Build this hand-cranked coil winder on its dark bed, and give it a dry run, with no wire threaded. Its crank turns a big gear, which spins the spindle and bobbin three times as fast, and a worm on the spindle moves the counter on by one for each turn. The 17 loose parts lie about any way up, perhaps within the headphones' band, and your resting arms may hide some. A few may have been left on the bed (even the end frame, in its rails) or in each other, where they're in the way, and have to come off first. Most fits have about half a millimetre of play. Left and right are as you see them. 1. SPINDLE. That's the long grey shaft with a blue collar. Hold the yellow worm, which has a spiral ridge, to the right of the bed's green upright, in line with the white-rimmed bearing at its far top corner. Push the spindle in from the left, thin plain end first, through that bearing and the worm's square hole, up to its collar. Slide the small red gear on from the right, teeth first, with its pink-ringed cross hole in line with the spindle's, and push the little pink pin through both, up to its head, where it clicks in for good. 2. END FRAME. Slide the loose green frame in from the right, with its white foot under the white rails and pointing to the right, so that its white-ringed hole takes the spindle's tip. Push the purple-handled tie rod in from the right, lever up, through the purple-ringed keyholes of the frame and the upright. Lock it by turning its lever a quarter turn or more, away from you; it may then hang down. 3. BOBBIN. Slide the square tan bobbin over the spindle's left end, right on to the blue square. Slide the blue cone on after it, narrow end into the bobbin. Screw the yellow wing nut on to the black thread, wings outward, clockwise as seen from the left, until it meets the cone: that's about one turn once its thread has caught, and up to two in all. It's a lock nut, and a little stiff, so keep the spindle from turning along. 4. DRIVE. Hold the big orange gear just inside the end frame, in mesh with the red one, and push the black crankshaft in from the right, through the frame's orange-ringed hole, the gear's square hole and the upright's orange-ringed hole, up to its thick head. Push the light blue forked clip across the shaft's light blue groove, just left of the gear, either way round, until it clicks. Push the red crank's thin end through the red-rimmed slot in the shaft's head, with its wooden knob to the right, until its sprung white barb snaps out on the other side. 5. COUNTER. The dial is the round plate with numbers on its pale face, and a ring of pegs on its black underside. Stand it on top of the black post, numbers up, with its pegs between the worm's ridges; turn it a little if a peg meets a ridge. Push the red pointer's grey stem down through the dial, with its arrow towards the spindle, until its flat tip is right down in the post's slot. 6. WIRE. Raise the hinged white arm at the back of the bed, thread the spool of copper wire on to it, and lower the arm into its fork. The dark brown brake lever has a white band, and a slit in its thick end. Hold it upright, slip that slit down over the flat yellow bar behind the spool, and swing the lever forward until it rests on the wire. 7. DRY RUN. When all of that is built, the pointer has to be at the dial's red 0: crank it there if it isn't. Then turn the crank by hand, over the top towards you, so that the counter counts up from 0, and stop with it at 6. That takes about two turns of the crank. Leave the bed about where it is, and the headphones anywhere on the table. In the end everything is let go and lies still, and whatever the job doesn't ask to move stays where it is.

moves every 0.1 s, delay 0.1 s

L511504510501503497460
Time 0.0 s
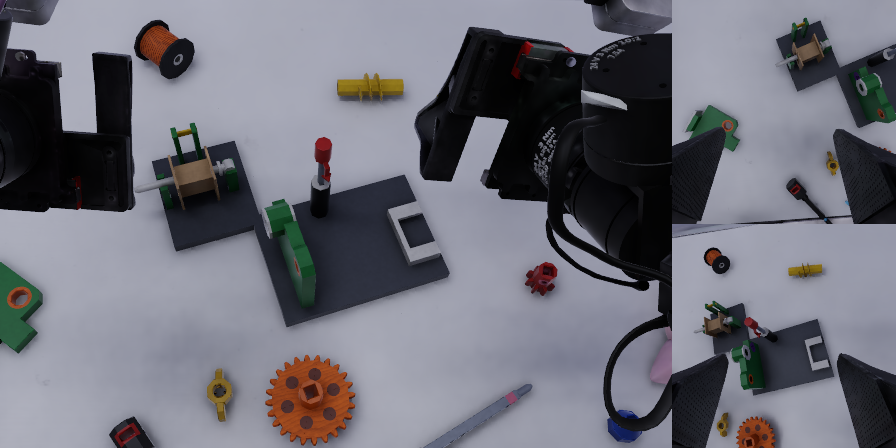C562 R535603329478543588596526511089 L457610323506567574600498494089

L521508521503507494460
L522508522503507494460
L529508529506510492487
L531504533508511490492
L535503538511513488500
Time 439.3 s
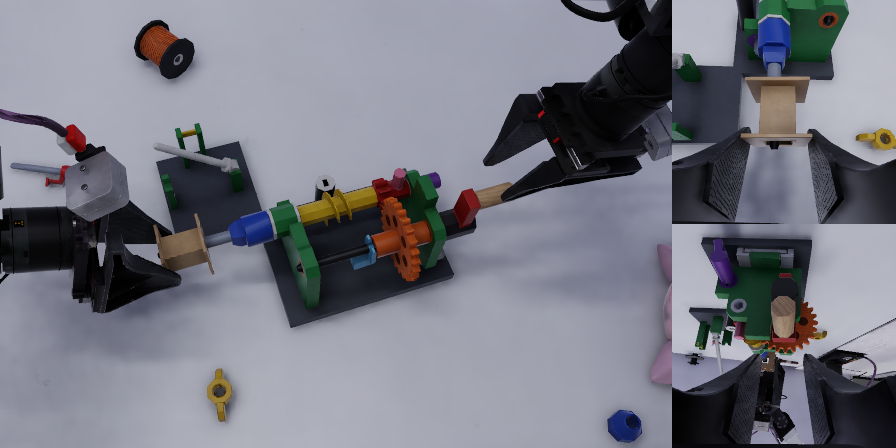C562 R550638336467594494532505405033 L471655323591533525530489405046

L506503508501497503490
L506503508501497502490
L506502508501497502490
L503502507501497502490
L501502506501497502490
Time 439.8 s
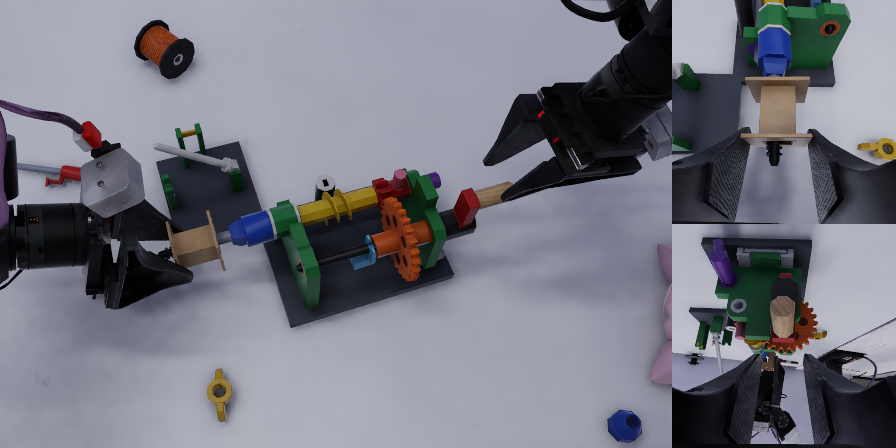C562 R550638336467594494532505405033 L474655324591533525530489405046

L499503506501497502490
L499503506501497502490
L499503506502497503490
L499502505502497503490
L498502505502497503490
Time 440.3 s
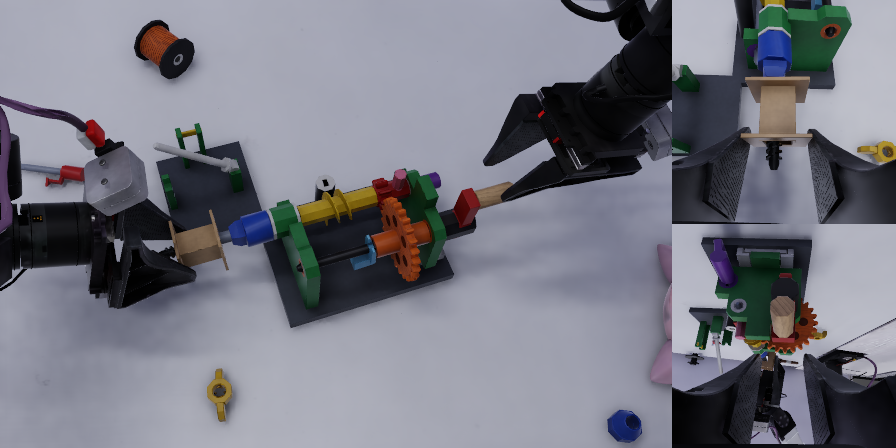C562 R550638336467594494532505405033 L474655324591533526531489405046

L498502504501497502490
L498501504
L498500502
hold
hold
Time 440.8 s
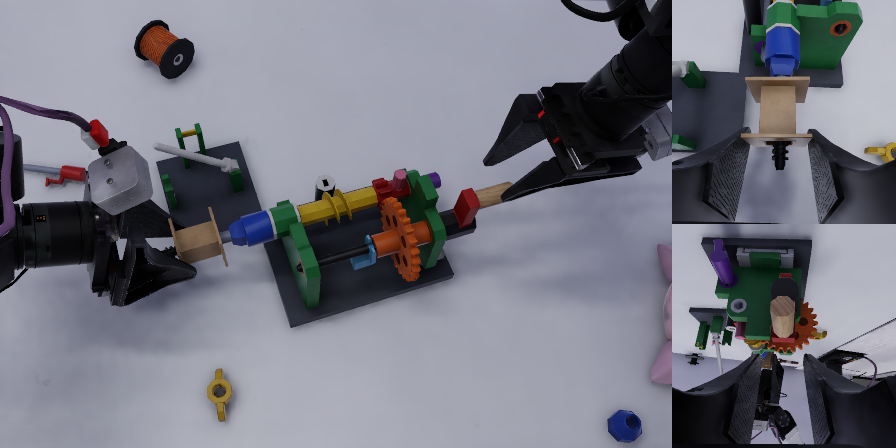C562 R550638336467594494532505405033 L474656326589535528533491406046

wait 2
L501499499507501502490
L501499498513501505490
L501499498512501505490
L501496500510501504490
L500496503507500503490
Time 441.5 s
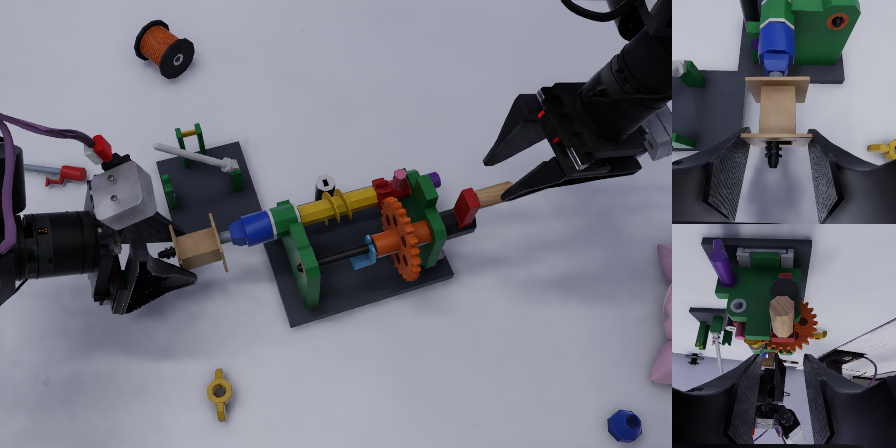C562 R550638336467594494532505405033 L474657324588536530533496406046

L500496504506500502490
L500496503505501501490
L500496502504501501490
L500496501504501501490
L500496501503501500490
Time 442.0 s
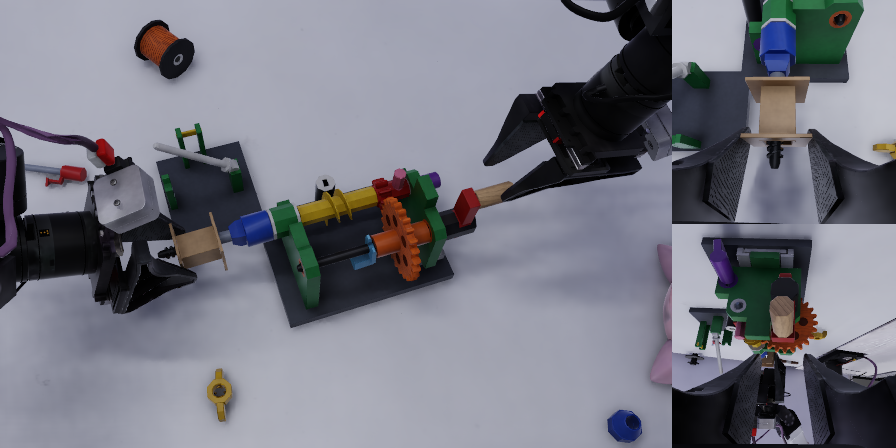C562 R550638336467594494532505405033 L474657325588536531534500406046

L501498501
L501500500
hold
hold
L504501500
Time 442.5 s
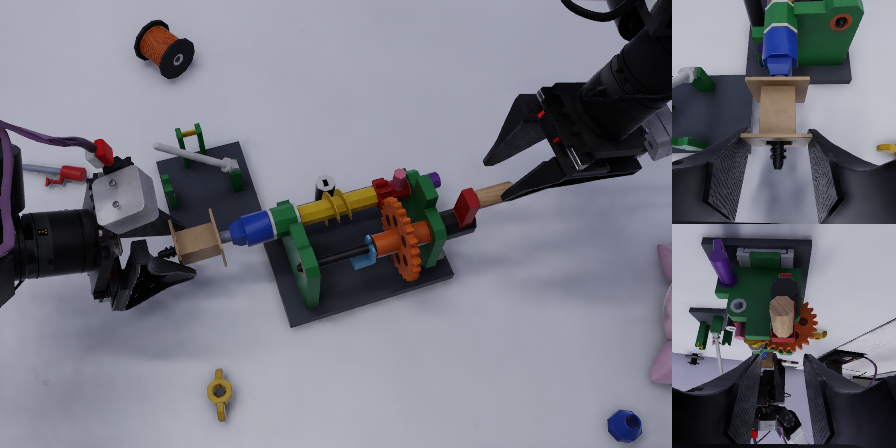C562 R550638336467594494532505405033 L474656325588536532533503406046

L506501501
L507501502
L507502503
L507503505497498500490
L507503505497498500490
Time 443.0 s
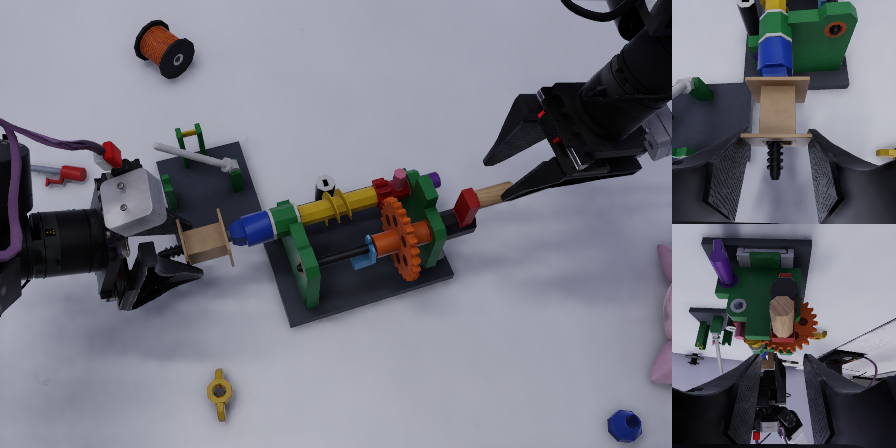C562 R550638336467594494532505405033 L476655325589535531531505405046

L507502506497498500490
L509501506
L509500506
L509499505
L509499505497500498490
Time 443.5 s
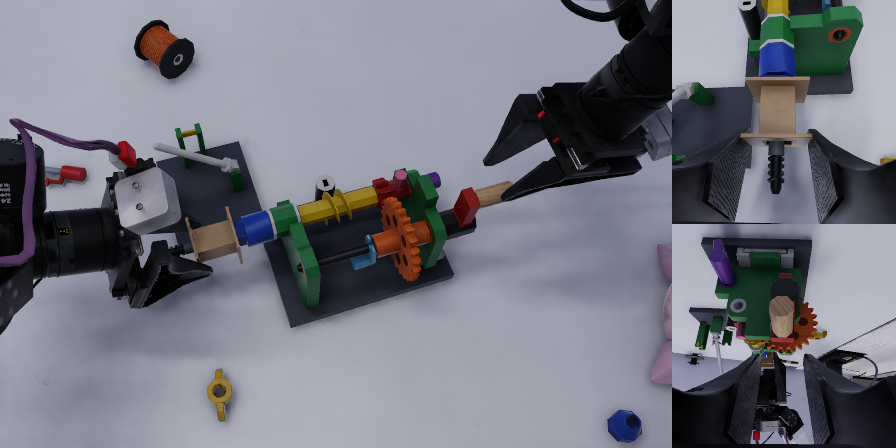C562 R550638336467594494532505405033 L478656326587536533533506406046

L510498505497500498490
L511497505498501498490
L509497504497501498490
L507497503497501498490
L506497502497501497490
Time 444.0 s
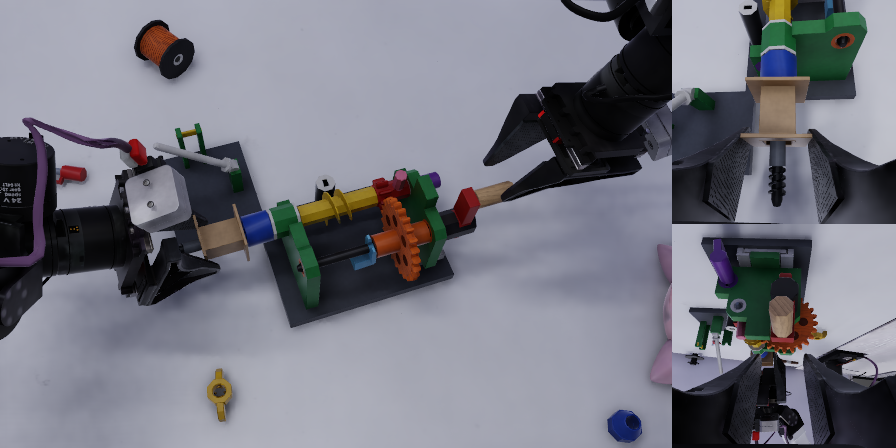C562 R550638336467594494532505405033 L480656327587536533533507406046

L506497502497501498490
L506497502497501498490
L505497502497501498490
L505497502498501498490
L500500500500500500490
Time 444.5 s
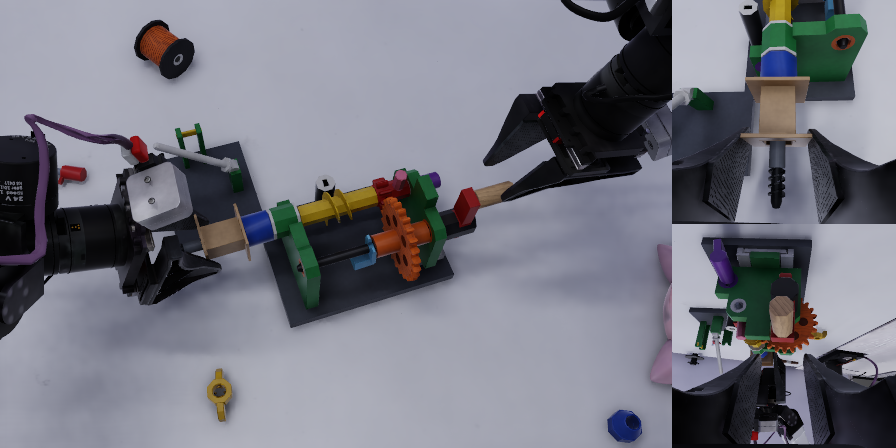C562 R550638336467594494532505405033 L480656327587536533533505406046

hold
L499500500
L498500499
L499499499
L499499499500500500514
L499499499500500500513
L499500499500500500512
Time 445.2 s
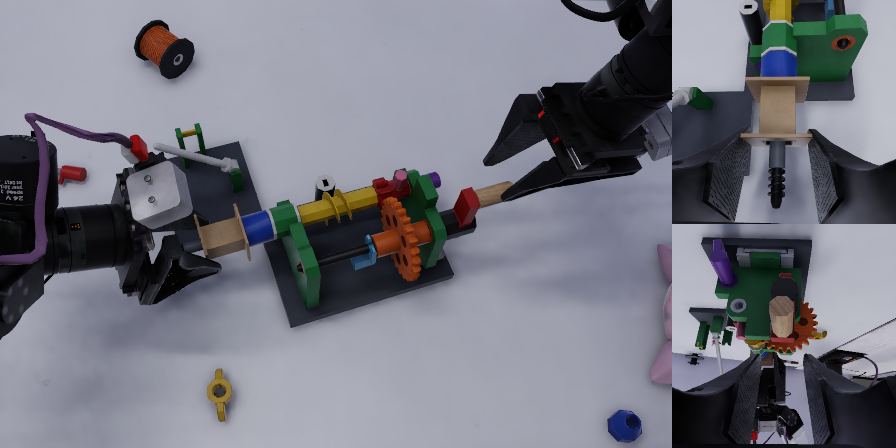C562 R550638336467594494532505405033 L480656327587536533534504406051

hold
hold
hold
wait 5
R512501491502497498518 L491496496
R524502482504495496518 L482493493
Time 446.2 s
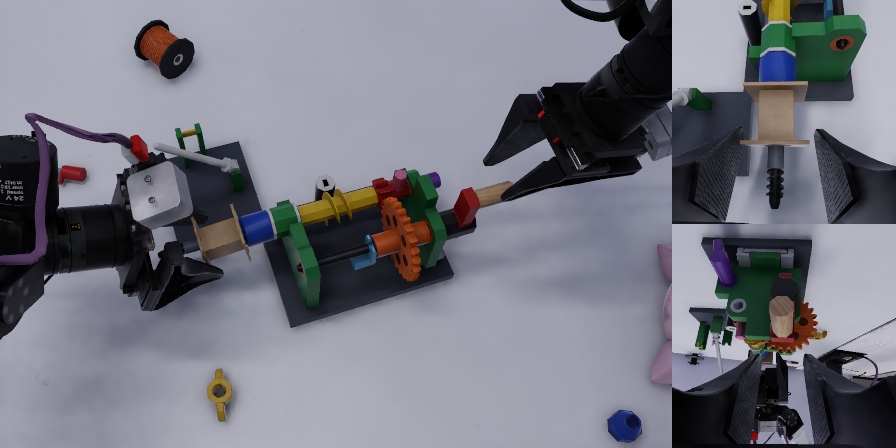C562 R550638336467594494532505405036 L480656327587536532533504406058

R524501482504495496514 L483494493
R529499478506494494500 L483497492
R530498476508491493500 L486502490
R535503468507490491500 L485503488497501501500
R529502476506492493500 L487502491
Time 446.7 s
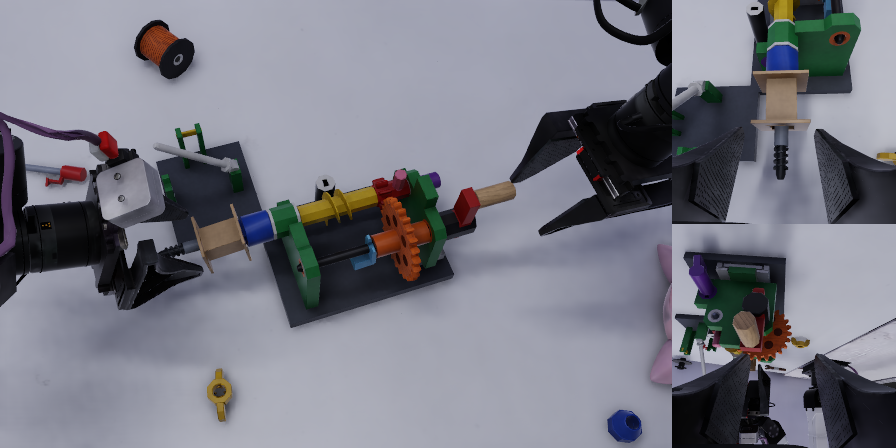C562 R558639329470595495536506407052 L475652326588535533534506406058

R528506476506491492500 L492503493
R528510475506490492500 L497505494497501501500
R532516468505489491500 L498506495497501501500
R526511477505491492500 L498505496
R525512478506491492500 L498504497
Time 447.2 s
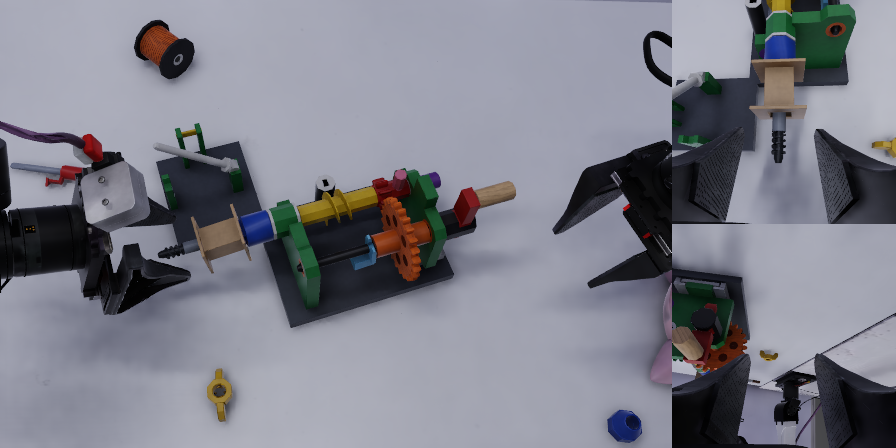C562 R568642317477597496543507410052 L473652324587536533533505406058

R523517477505490492500 L498503499
R527524469504490491500 L498502500
R522517478504492492500
R521518479505492492500
R521522479504491492500
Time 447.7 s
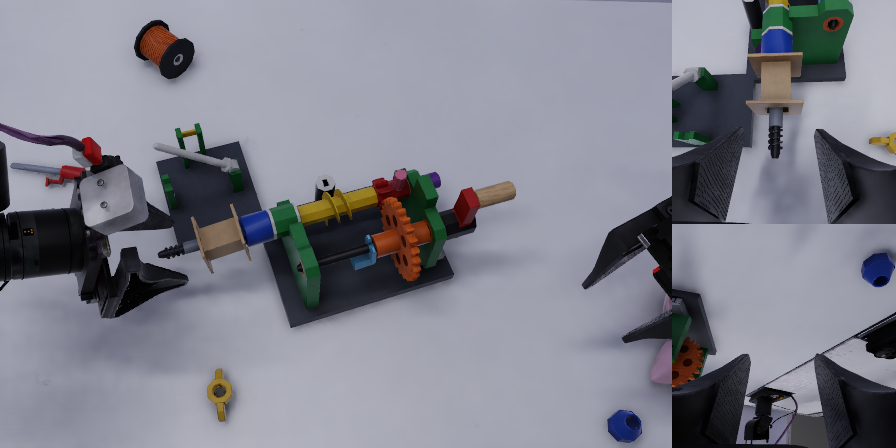C562 R575647307483598498551507414052 L472652324587537532533504406058

R523529471503491491500
R519522478502492492500
R518521480503492492500
R517521482503492492500
R517524478502493492500
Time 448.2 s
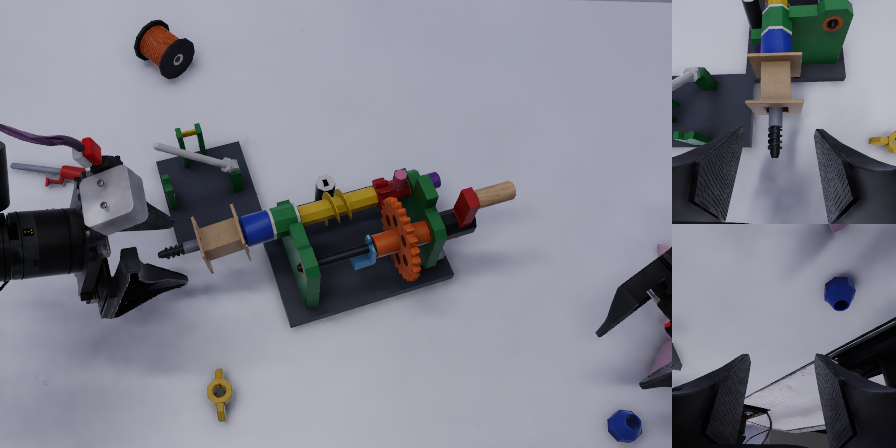C562 R580655298489599499557506418052 L472653324587537532533504406058

R516521480502493493500
R513516487502494494500
R512514490502494494500
R510512490501495495500
R509512490501496495500
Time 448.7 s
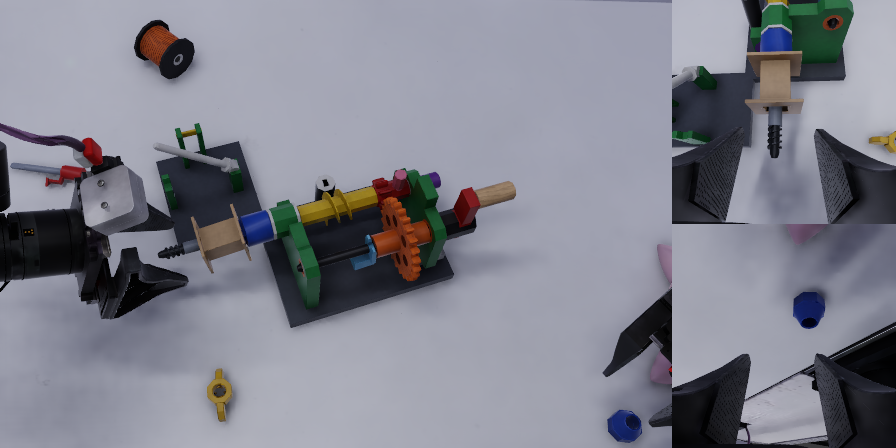C562 R583661291493600499562504421052 L472653323587537532533504406058

R509510491501497495500
R508510491500497495500
R508509491500497495500
R508510491500497496500
R508508492500497496500
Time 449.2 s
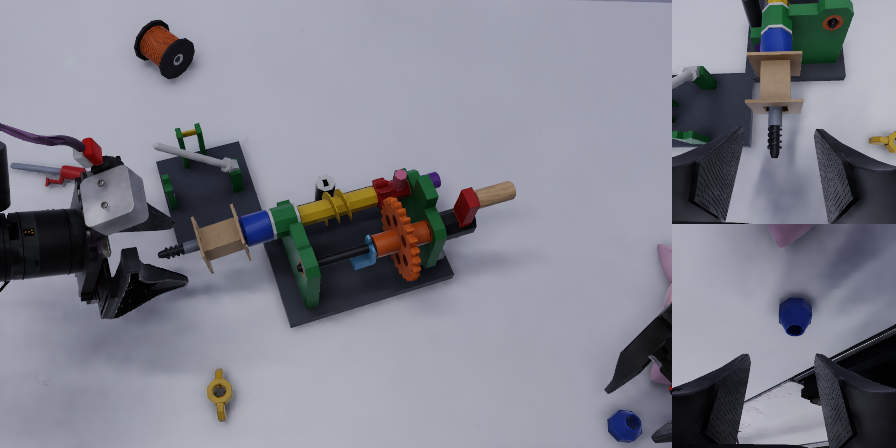C562 R584664288495600499564503423052 L472653324587537532533504406058

R507506495500498496500
R506505497500498497500
R505504497500499497500
R504504497500499497500
R504504496499499497500
